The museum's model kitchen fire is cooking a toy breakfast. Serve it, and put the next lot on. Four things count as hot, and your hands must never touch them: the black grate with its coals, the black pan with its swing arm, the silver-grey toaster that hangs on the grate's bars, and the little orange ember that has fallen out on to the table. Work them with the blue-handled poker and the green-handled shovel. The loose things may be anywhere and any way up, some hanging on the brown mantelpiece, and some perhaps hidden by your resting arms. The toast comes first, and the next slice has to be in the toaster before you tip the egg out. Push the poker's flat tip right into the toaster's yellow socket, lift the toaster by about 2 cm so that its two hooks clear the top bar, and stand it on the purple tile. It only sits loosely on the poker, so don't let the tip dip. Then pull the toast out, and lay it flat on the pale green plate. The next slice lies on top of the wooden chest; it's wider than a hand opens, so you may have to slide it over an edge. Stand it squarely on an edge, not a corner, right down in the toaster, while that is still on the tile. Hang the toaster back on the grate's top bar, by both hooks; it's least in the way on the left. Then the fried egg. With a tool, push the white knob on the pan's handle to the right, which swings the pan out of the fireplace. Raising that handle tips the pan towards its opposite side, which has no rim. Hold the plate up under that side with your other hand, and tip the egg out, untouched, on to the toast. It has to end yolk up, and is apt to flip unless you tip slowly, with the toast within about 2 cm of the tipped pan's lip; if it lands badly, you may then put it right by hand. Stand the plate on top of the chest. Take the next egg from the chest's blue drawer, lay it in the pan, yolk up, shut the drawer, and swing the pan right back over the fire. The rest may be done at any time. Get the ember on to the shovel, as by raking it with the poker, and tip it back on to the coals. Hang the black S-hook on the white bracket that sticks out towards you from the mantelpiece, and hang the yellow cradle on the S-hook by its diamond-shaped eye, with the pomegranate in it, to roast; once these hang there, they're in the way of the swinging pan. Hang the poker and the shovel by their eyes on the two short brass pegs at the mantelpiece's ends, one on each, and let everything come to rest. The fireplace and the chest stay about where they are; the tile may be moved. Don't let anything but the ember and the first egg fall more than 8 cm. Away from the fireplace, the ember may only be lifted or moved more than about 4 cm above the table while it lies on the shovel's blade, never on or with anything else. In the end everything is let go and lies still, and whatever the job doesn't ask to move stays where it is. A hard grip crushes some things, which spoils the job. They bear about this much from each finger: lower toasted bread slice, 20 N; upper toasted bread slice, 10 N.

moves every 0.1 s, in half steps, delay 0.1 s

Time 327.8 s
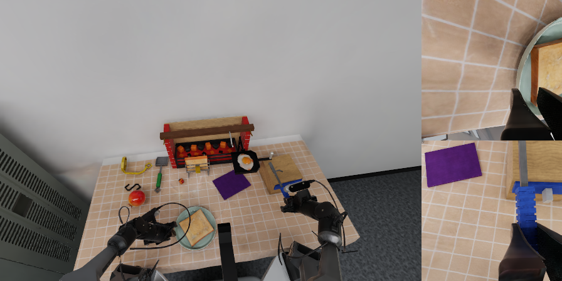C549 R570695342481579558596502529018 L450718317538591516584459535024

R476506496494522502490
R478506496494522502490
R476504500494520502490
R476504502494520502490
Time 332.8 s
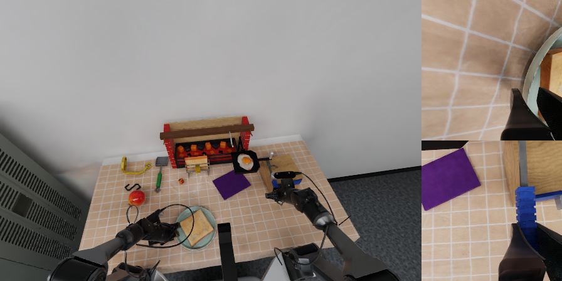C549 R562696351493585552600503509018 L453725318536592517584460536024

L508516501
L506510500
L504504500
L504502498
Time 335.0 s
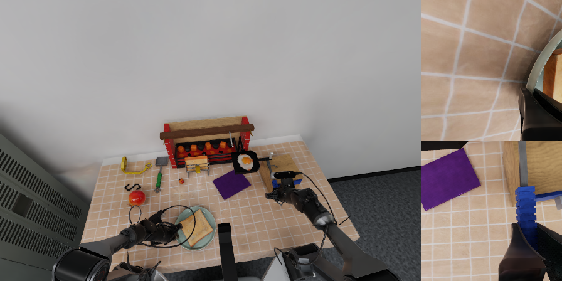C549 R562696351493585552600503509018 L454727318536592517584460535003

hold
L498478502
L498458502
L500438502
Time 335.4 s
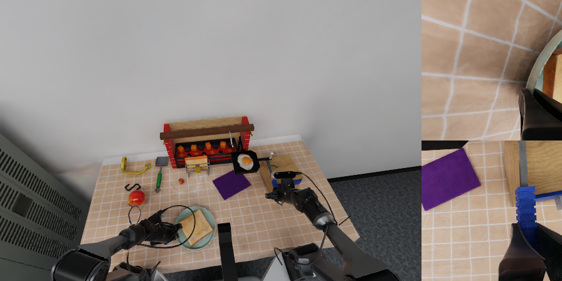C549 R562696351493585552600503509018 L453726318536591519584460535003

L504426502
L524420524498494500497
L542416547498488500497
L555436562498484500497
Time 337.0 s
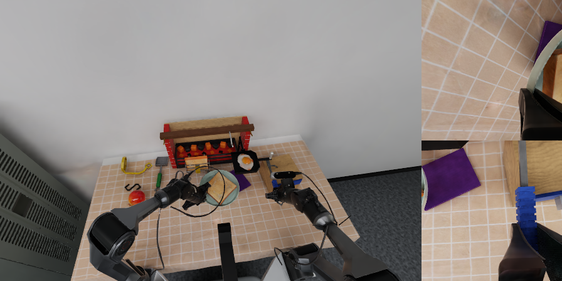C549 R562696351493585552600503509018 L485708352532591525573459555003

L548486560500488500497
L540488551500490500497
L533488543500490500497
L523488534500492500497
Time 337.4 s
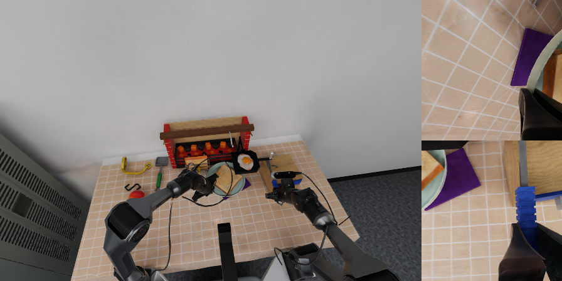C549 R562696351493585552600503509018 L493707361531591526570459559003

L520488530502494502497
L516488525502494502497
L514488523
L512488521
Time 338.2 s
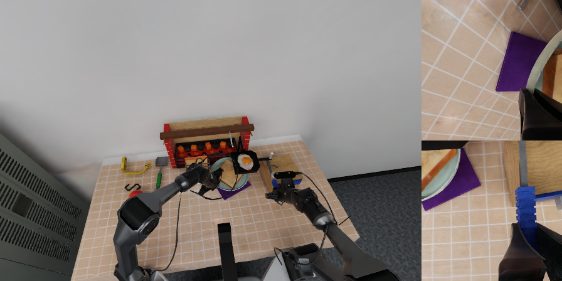C549 R562696351493585552600503509018 L499707367530592527567460562003

L503488510
L501488508
L501488508
L499488508
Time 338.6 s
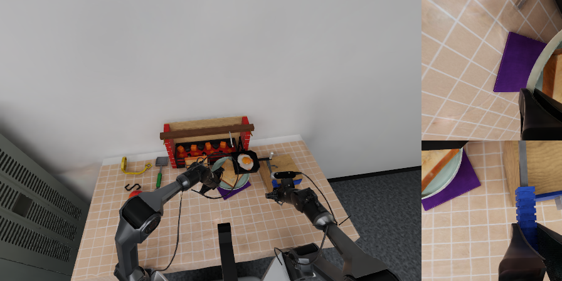C549 R562696351493585552600503509018 L499707368529592527567460563003

L499488508
L499488508
L499488508
L499488508
L499488508
L499490508
L500494504
hold
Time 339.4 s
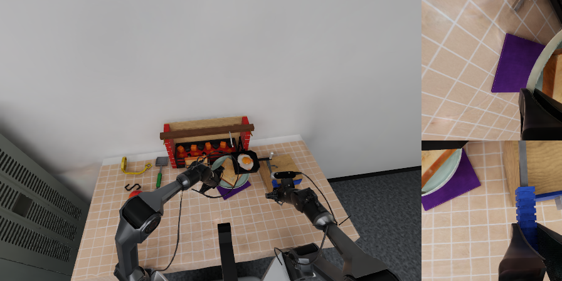C549 R562696351493585552600503509018 L499706369529592528567460563003

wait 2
L502488500498502502497
L506478500494504504497
L514482501496504502497
L522494500
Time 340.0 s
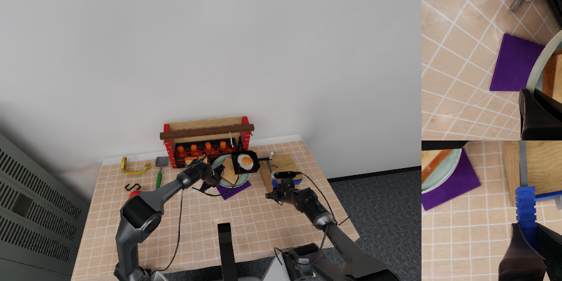C549 R562696351493585552600503509018 L500704369528592527567461563003

R500492502500500496490 L524502498
R502482502 L522502498
R504476502500502494490 L518498499
R508476499498502494490 L516496501
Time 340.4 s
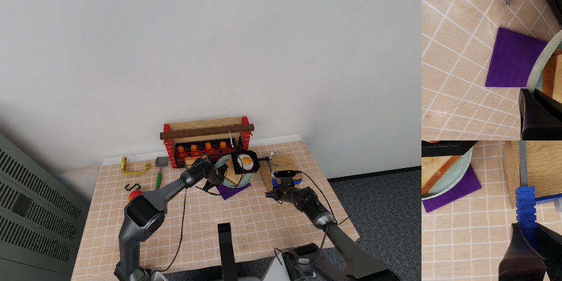C549 R562694352493584553600503509018 L504704369529592526568462562003

R508476495498502494490 L516496503
R506474494 L516498501
R504472494 L516498501
R502468494 L516498501
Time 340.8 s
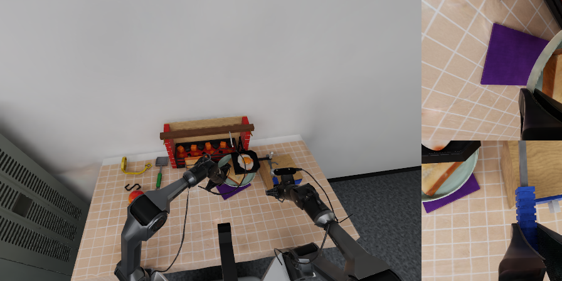C549 R562691352495585552600501508018 L506703369529592526568462562003

R502466496 L516496501
R500466496 L516496501
R498466496 L510498501
R498466496 L504500500
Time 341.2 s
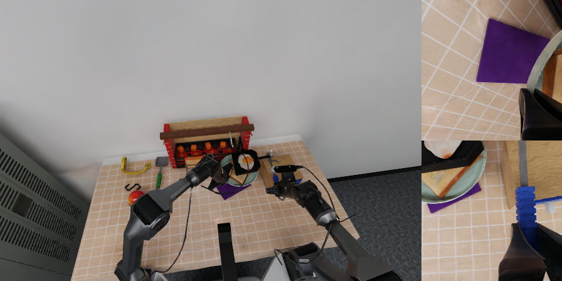C549 R561687352495585552600501508018 L509702370529592526568462562003

R498472496
R500478496
R502482496
R502484496
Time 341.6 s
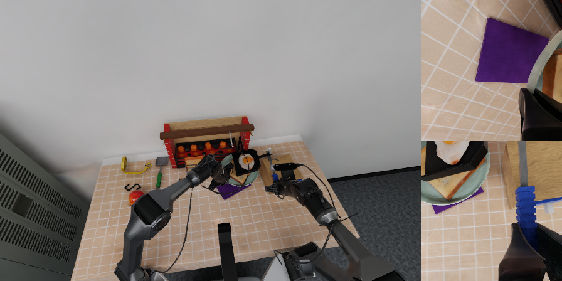C549 R560684352495585552600501508018 L509702370529592526568462562003

R502484496
R502484496
R502484496
R502484496
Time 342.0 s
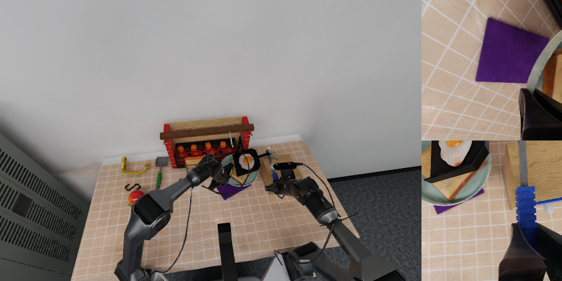C549 R560682352495585552600501508018 L509702370528592526568462562003

R500484494
R500486496
R502486496
R502486496
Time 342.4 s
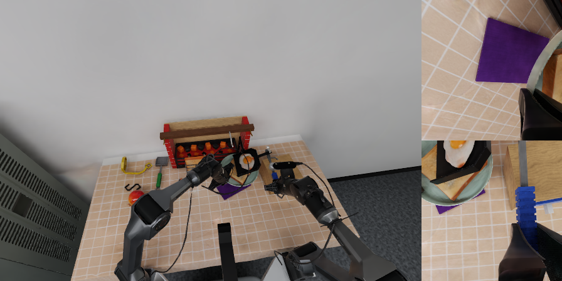C549 R559681352495585552600501508018 L509702370528592526568462562003

R502484496
R502484496
R502486496
R502486496
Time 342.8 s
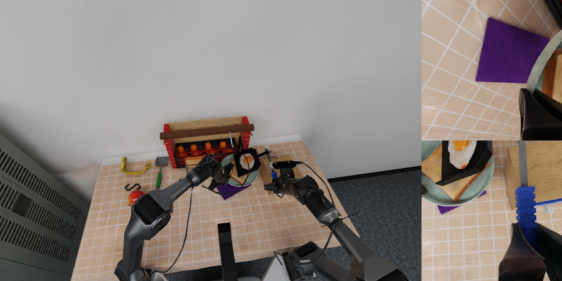C549 R558680352495585552600501508018 L509702370528592526568462562003

R500488496
R500488496
R500488496
R502488496
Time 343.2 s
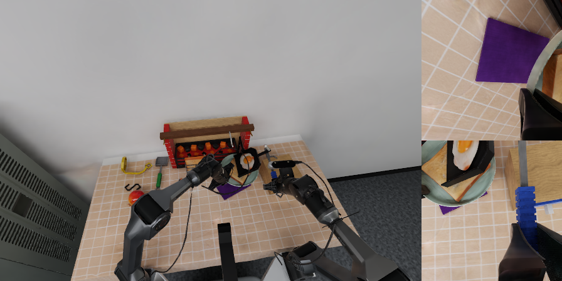C549 R557679352495585552600501508018 L509702370528592526568462562003

R504490496
R506492496
R506494498
R506494498
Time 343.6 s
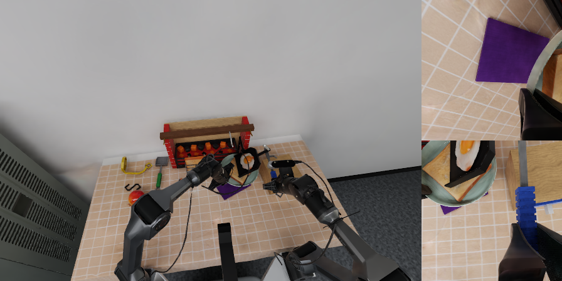C549 R557678352495585552600501508018 L509702370528592526568462562003

R506494498
R506496498
R506496496
R504496498
R504496498
R504496498
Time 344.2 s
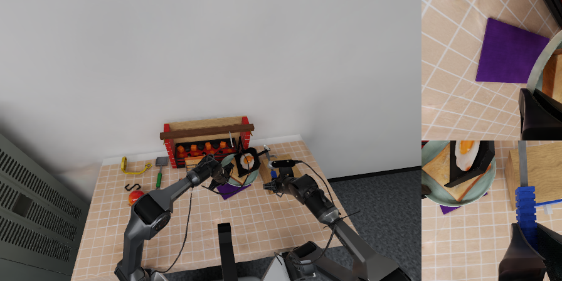C549 R557678352495585552600500508018 L509702370528592526568462562003

R504496498
R504498498
R504496498
R504498498
R504498498
R504498498
R504498498
R504498498
R504498498
R504498498
R502498498
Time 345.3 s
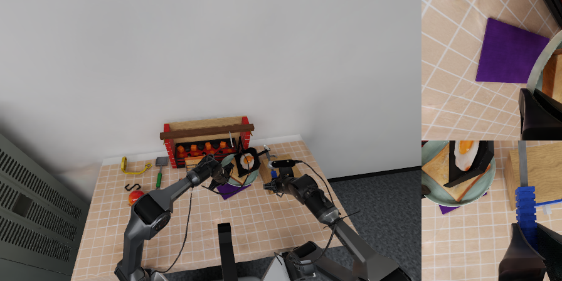C549 R557677351496585552600499508018 L509702370528592526568462562003

hold
R502496498
R500494498
R498494498
R498494498
R498494500
R498492500
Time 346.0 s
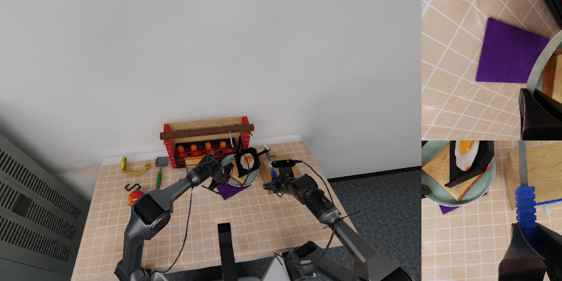C549 R557677351496585552600500508018 L509702370528592526568462562003

R496492500
R496492500
R496494500
R498496500
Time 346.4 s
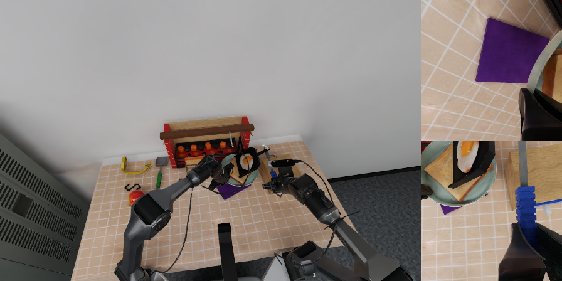C549 R557676351496585553600500508018 L509702370528592526568462562003

hold
hold
hold
hold
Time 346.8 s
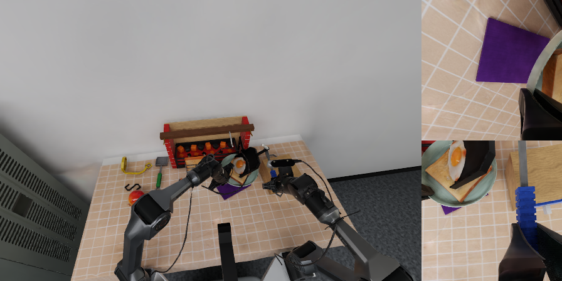C549 R556676351496585553600500508018 L509703369528592526568462562003

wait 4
R498498500 L492500499
L484500499
R498498500 L476502498
R498500500 L472498498
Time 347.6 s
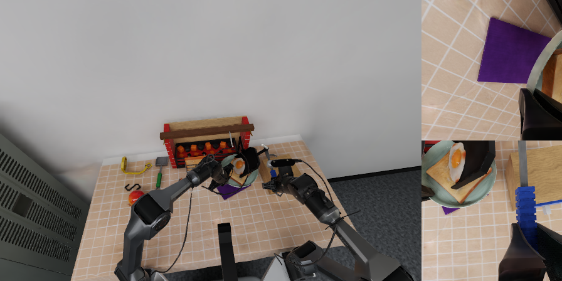C549 R556675351496585553600499508018 L508704369527593525569463563003

R496500500 L470492504
R496498500 L471490506
R498500500 L474490504
L474490502
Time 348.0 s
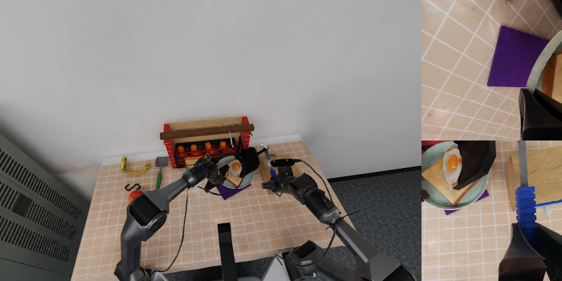C549 R556675351496585553600500508018 L503704368526593524569465563003

L474490502
L474490502
L476492502
L480492502
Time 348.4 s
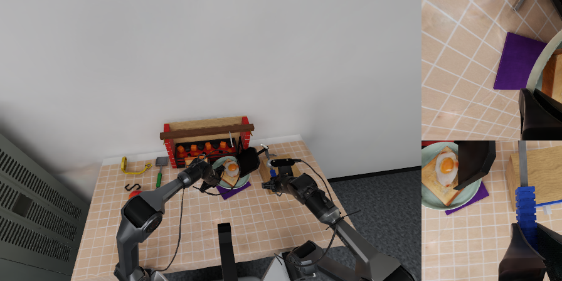C549 R556675351496585553600500508018 L499704368526593524569464563003

L484490503
L486490503
L484488503
L484490503
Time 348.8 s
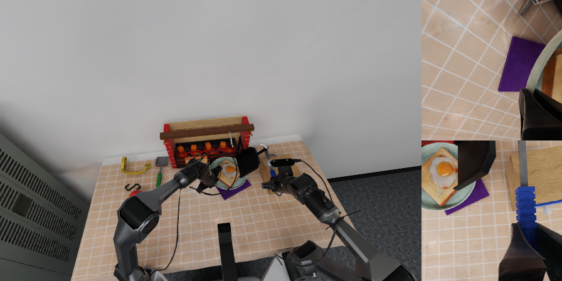C549 R556675351496585553600500508018 L496705367526594524570465563003

L490490503
L496490504
L500490504
L500490504
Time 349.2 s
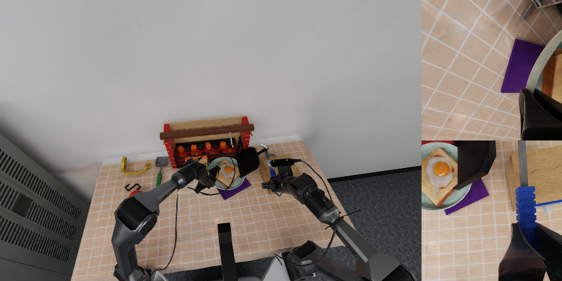C549 R556675351496585553600500508018 L494705367526593524569464562003

L502490504
L502494504
L500496502
hold
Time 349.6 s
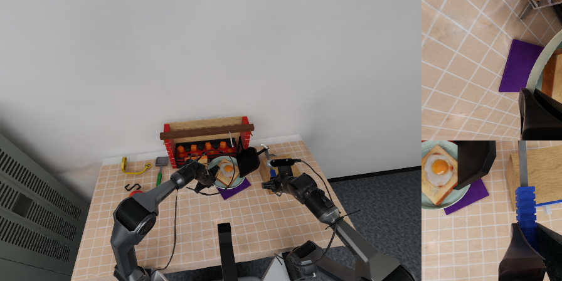C549 R556675351496585553600500508018 L494704368528593525569463562003

hold
hold
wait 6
R508510501
R518518501
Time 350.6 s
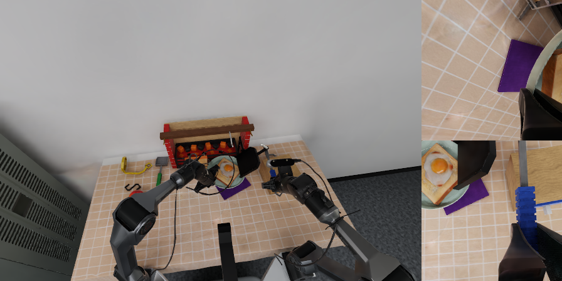C549 R556675351496585553600499508018 L494703368528592525568462562003

R522528502
R520530502
R516528501
R514528503504500506490
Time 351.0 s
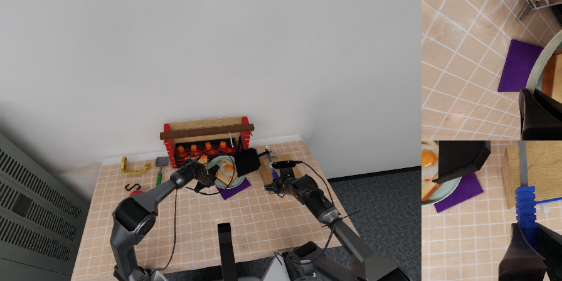C549 R560680351498586551600497509018 L494703368528592525568462562003

R512528503506500506490 L478510474500504502497
R508528503506500504490 L456518448500508502497
R506528502506502504490 L438526425498510502497
R504528502506502504490 L432528419500512500497
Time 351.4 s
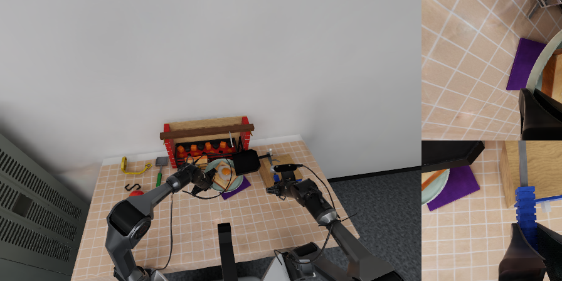C549 R562686352497586551600498509018 L489705363528593524570463561003

R502528502504502504490 L430528416500514500497
R500528502504502506490 L430528414500514500497
R498526502504502506490 L430530414500516500497
R498526502504502504490 L430534414500514500497
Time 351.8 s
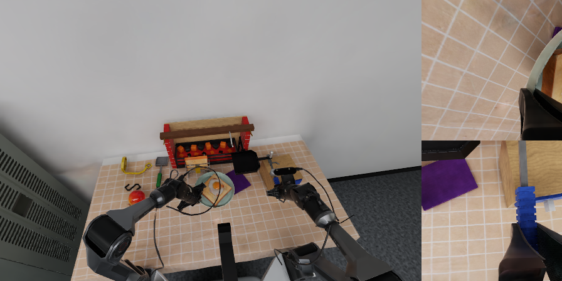C549 R563691351497585552600498509018 L477709348530593522574463556003

R498522500 L445554432500512500497
R498520500 L460572449500510500497
R500516480 L480574474500506498497
R503514458 L491566491
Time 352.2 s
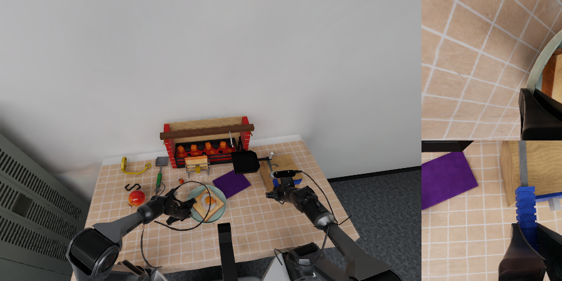C549 R563695351496585552600498510018 L468717337532593520578463551003

R505512438 L498544498
R508512428 L500526498
R493516441496502504490 L500514496
R477518458494502504490 L498512494
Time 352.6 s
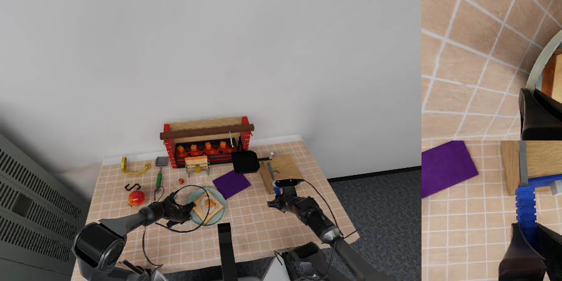C549 R563697342496585553599499510018 L467722337534592522577460549003

R442520500492498503490 L498514494
R417520532490498503490 L498514494
R392528548490496503490 L499512492
R373532554492492505490 L498512494
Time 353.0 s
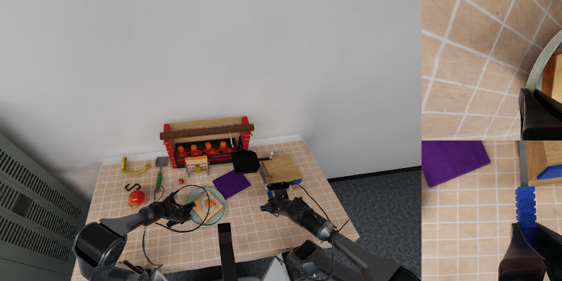C549 R554701342495588547599499513018 L467722337534592522577460549003

R368550544494492506490 L498512494
R369566534494494504490 L499512492
R402580526 L499512492
R430588525502502502490 L498512494
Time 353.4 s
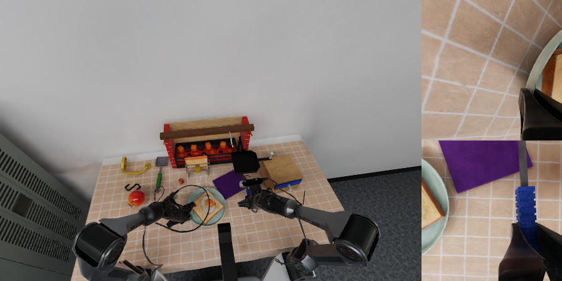C549 R534711348493591541598499519018 L467722337534592522577460549003

R465578517 L498512494
R483566509 L498512494
R496540500 L499512492
R502520496 L499512492
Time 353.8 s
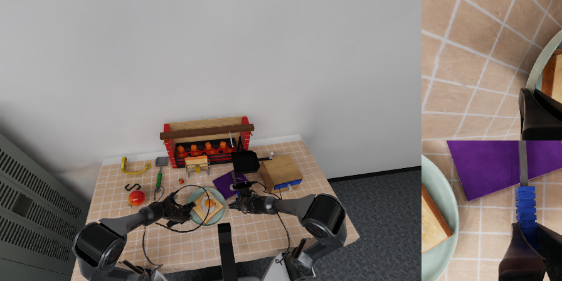C549 R527723352492590543598500518018 L467722337534592522577460549003

R506508496 L498512494
R506504494 L498512494
R508504495 L499512492
R508504495 L499512492
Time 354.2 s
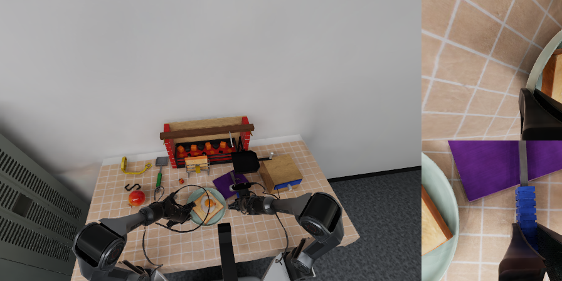C549 R526724352492590543598500519018 L467722337534592522577460549003

R508504495 L498512494
R508504495 L498512494
R508504495 L499512492
R508504495 L499512492
R508504495 L498512494
R508504495 L499512492
R506504494 L498512494
R506510496 L497518492
R506514496 L497524492496498502497
R506516496 L497526492
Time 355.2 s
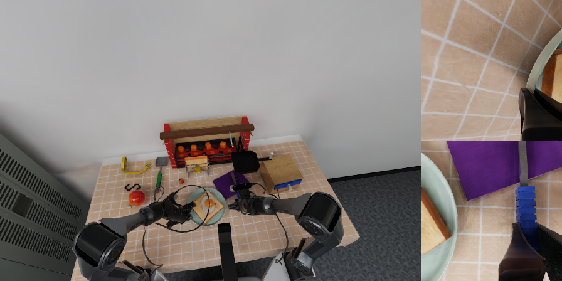C549 R527725352492590543598500518018 L467723337534592522577460549003

R506516496 L497526492
R506518496 L497528492
R506516496 L497526492496500502497
R506510496 L497522492
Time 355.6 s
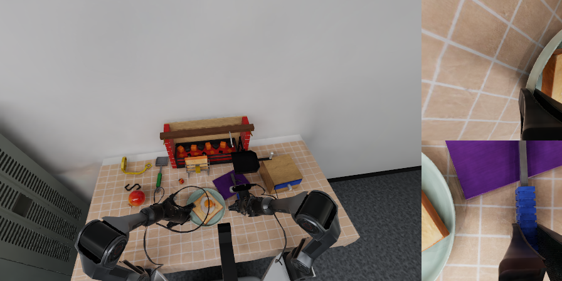C549 R527727352492590543598500519018 L467725337533591523577460550003

R506506496 L499516492
R506504496 L499514492
R506504496 L499512492
R506502496 L499512490
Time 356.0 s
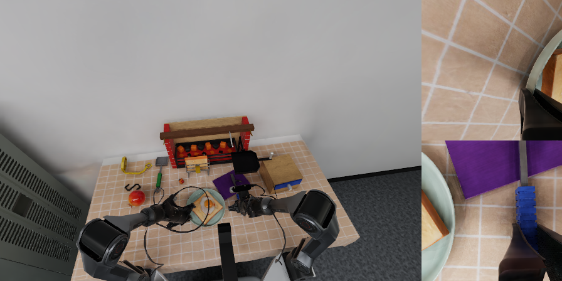C549 R527728352492590543598500519018 L467726337534591523577459550003

R506502496 L499512490
R506502498 L499514490
R504502498 L499514490
R504502498 L499512492
R506502498 L499512490
R506502498 L499512490
R504500498 L499512490
R504500498 L499512490
R506500498 L499512490
R504500498 L499512490
R504502498 L499514490
R504500498 L499512492
R504500498 L498508494
